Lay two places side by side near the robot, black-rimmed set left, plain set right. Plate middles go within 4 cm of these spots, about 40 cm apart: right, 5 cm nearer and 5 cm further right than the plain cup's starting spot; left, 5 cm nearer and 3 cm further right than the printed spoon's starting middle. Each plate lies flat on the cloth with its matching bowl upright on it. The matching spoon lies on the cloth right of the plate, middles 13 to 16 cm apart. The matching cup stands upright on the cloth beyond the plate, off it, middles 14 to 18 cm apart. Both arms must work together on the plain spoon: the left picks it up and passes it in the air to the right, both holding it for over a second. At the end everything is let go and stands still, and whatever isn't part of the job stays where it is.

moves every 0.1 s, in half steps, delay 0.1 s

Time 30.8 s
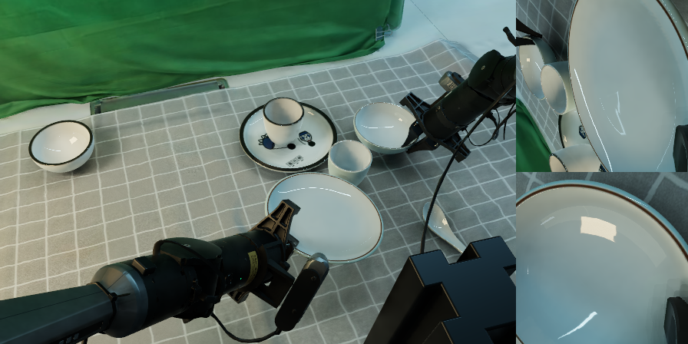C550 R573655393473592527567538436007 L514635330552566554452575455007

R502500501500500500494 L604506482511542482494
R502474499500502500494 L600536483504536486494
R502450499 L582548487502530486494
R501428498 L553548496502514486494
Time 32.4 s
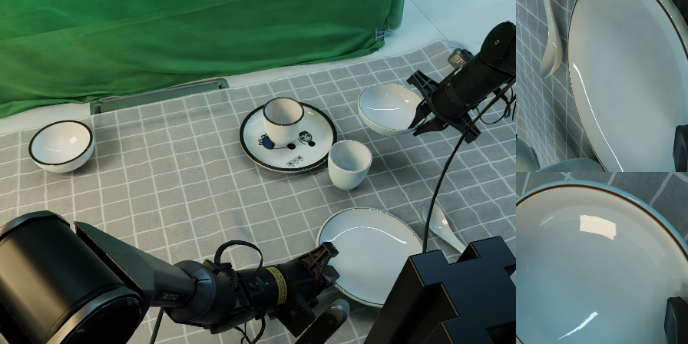C550 R573643393473592527566538436006 L530655328568560542447580472007

hold
hold
hold
hold
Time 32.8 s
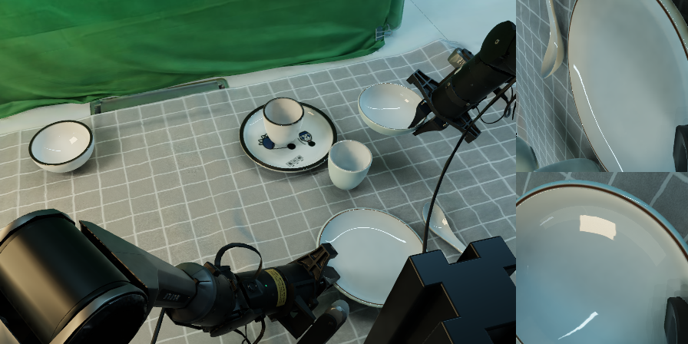C550 R573643393473592527566538436006 L530655327569559542449581471007

hold
R496480478500496500494 L502498501501500498522
R491460456500494500494 L502498501501500498522
R483442419498490499494 L500498500500500500514
R474438389496488499494 L496502499
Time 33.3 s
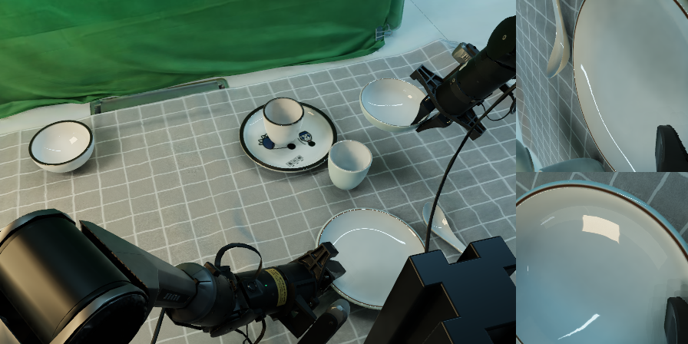C550 R572637390472592528567540437006 L531654328570557543450582471027

R467454367494488498494 L478490488
R464470358495490497494 L461474477
R465494354495488497494 L443454481498496501500
R467508352495486497494 L432442492496490499500
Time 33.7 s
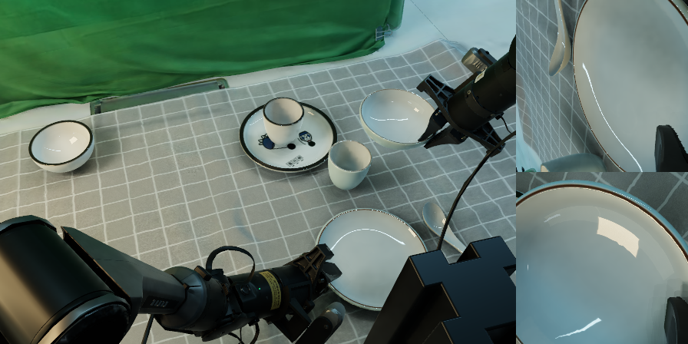C550 R568628372471592526571539441006 L529653326570557543450582471027

R469530355495480497494 L439444542484464490500
R468546359497476497494 L449450588474442481500
R473566377497472497494 L462460618461424469540
R476578396499472498494 L469460630455414461540
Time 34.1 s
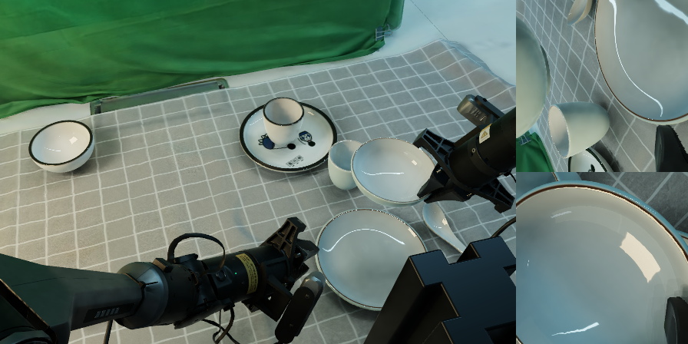C550 R562632344470593520578536450006 L520642332565556552464582456035

R481580431501478498494 L473472625448412453540
R487576457502484501494 L470484618445414450536
R491568479504490501494 L470492612444416446523
R492566490504494501494 L472494613445416444508
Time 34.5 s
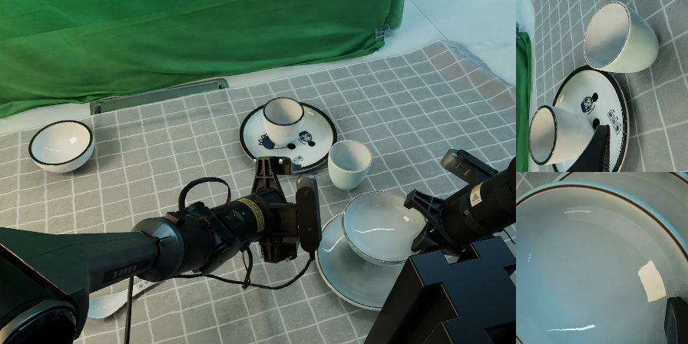C550 R560644332469594516584535459006 L517636353552556565513570429095

R493556496 L474494613448418440500
R495548497 L474496613448418438500
R497532497 L472502621453420436500
R499520498 L470506627456422434500
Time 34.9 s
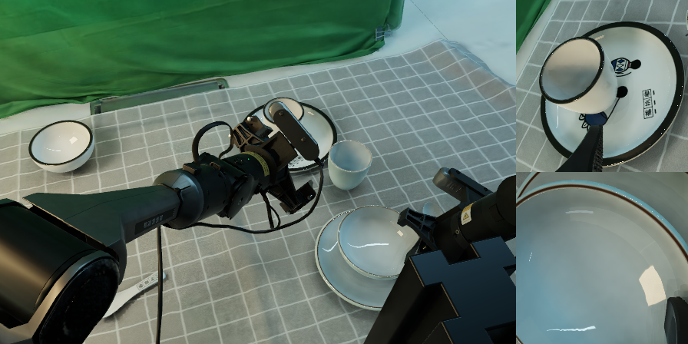C550 R559651331469593517585536461006 L514635372540559570565536433099

R499514498 L472510613466438447500
R499512496 L475512595473452462500
R499512496 L483510555485472479500
R500512494 L487506525491488494500
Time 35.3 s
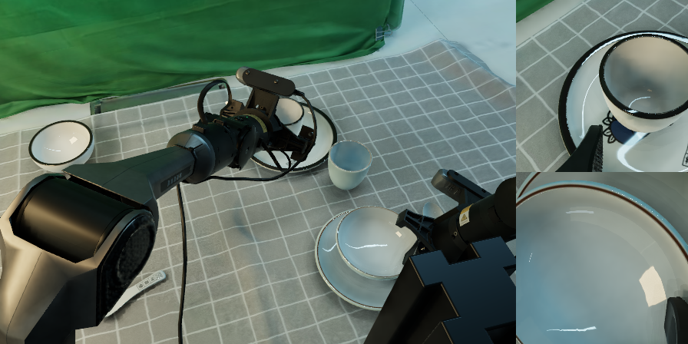C550 R559652332468593518585536461006 L511636390534561571590502456099

R501508496 L489502510
R501504498 L492500506
L492500506
L490500506
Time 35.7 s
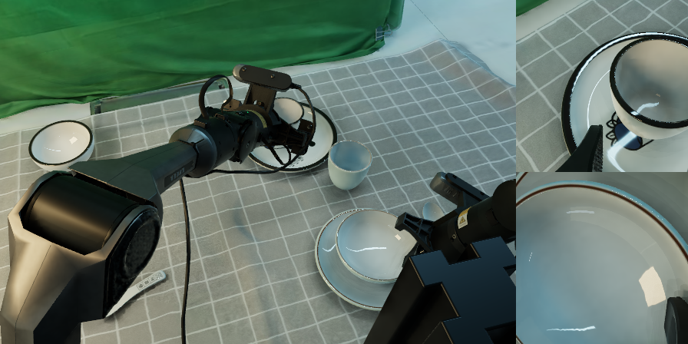C550 R559653331469593517585536461006 L511637391533562571591499459099

L493500504
L495500503
hold
hold
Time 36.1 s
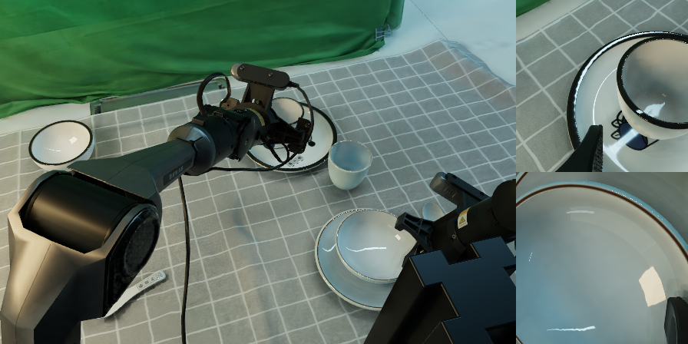C550 R559653331469593517585536461006 L510637392532563571591499459099

hold
R500500500500500500520 L508514517
R500500500500500500520 L513526535
R500500500500500500514 L519538546
L522544549
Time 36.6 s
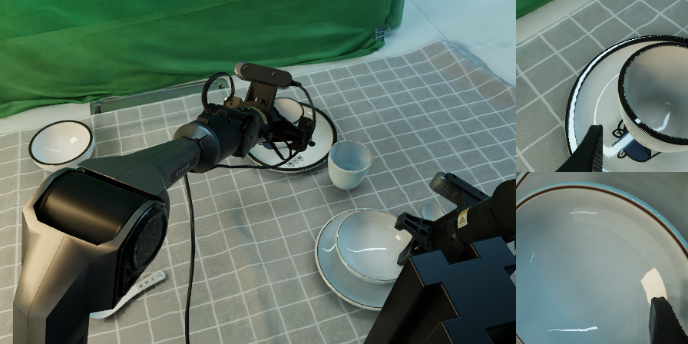C550 R559653331469593517585536461024 L511639395532563571591500459099

R508476494 L521540545
R517452490 L518534540501498498500
R523424500 L514526533
R530410512495498497500 L512518526
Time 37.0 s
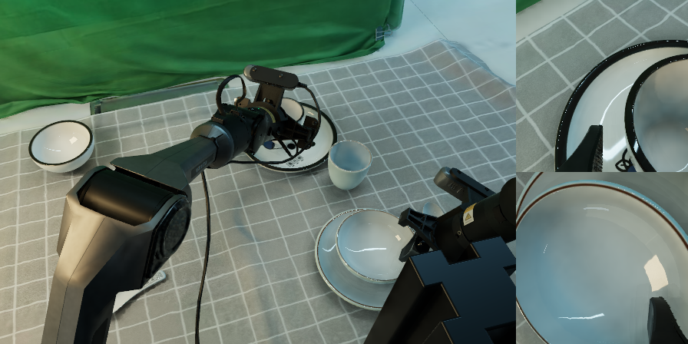C550 R560649331467593518585537462025 L514646403532563571591500459099

R516424562494492498500 L508510515
R503444604492486500500 L505502505
R490468638492478514500
R482484651493472527500
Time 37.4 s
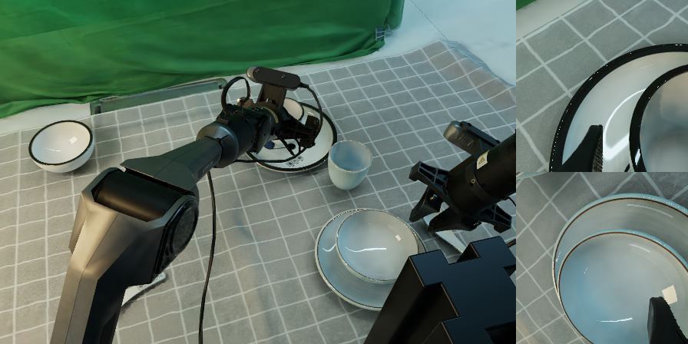C550 R562637340467593515586536463025 L515649406532563571592500460099

R479496656500468539500
R474494657510468548500
R473502654520472549500 L502498501500500500460
R473506654526476549500 L502498501500500500460
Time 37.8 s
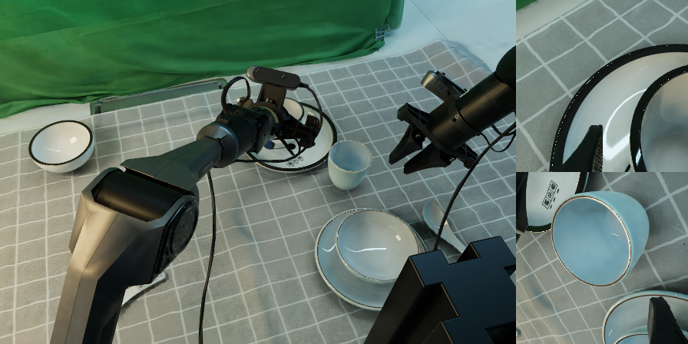C550 R559637368450586508583550475025 L515649406531563571592500460099

R478510629523482537500 L502498501500500500460
R483508603519488528500 L500500500500500500460
R489500555510494515500 L500476500500500500460
R496494524504496509500 L500450500500500500460
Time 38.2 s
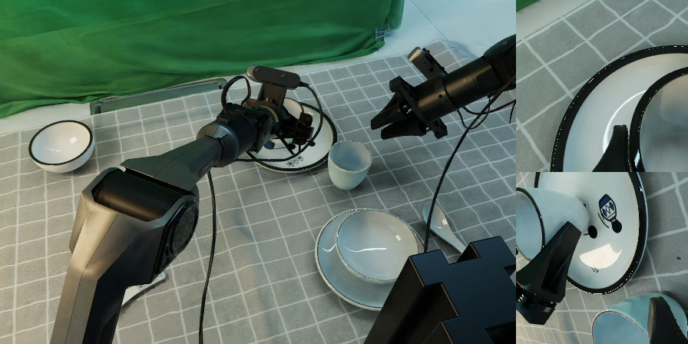C550 R555642392431572512571570490025 L515648406531563571592499460073

R499490504500498506500 L501428498
R500488500 L500406500
R501490498 L501416502507502496490
R501490498 L503440503507502496490
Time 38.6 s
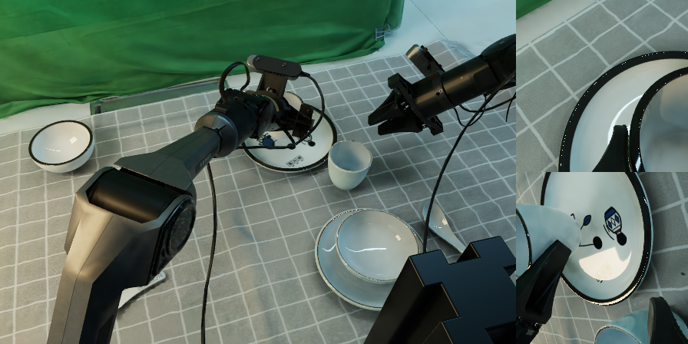C550 R554642394430570513570571492025 L515644405530566569592500460073

R501492498 L503464503505500495490
R500494500 L501474502
R500496500 L503474503
L503474503505500497490
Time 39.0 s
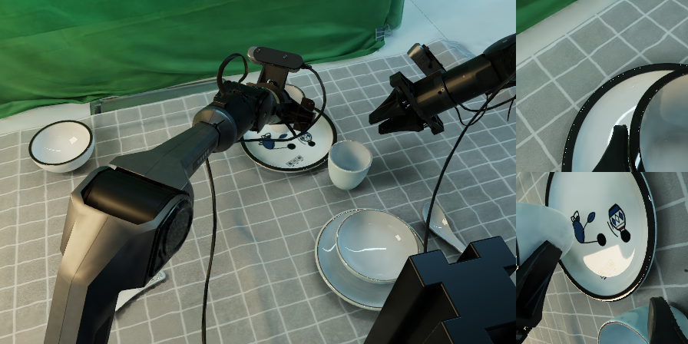C550 R555641394429569512569572492025 L515640405531565570591500459073

L503474503
L501478502
L501488502
L502496501
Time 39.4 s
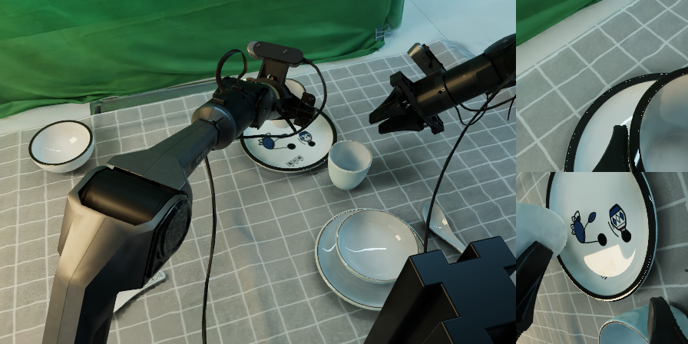C550 R555641394429569512569572492025 L515636406531563571591500459073

hold
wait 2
R487512511499496498500 L479496486500498500490
R473522524497494497500 L458492470500494500490
R464536527494494498500 L425490449500490500490
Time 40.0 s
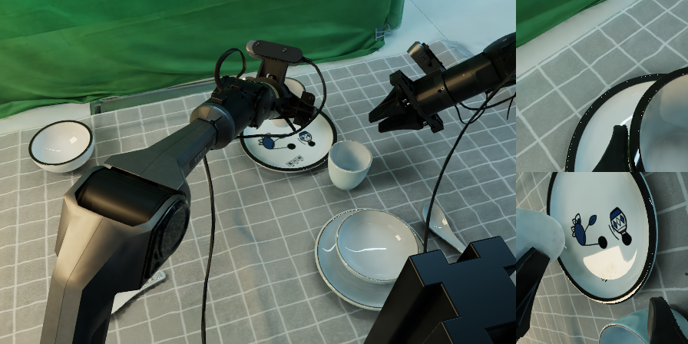C550 R555641395429569512569572492025 L515636405531563571591500460073

R458546524492492498500 L401488436500486500490
R472536513495494497500 L387494426501484502490
R484520506 L386498424501484502490
R492510500 L386504422501484502490
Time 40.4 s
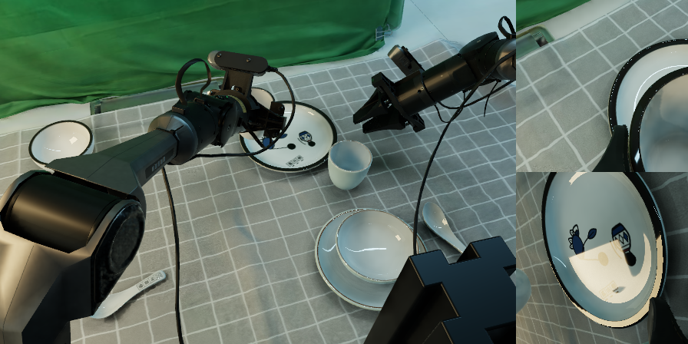C550 R549646399428569508569572493025 L501633395527564573594499467073

R496506499 L386510422499484502490
R497508497 L386514422500482500490
R497508497 L389518420499482502490
R498508499 L391524421499480502490
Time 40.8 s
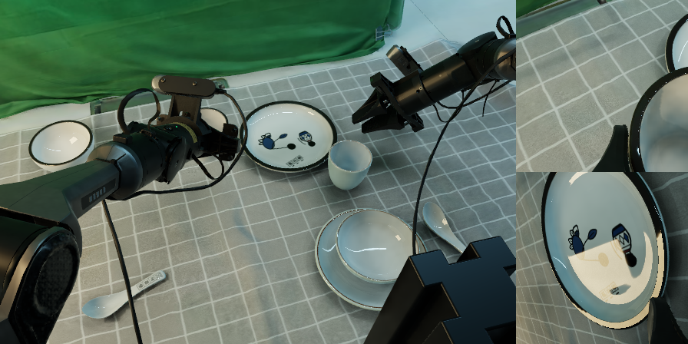C550 R549646400428569508569572493025 L482632381519563575597499477073

R500506500 L391528421499478502490
L398536425499478502490
L403542428499478502490
L428552445499484502490
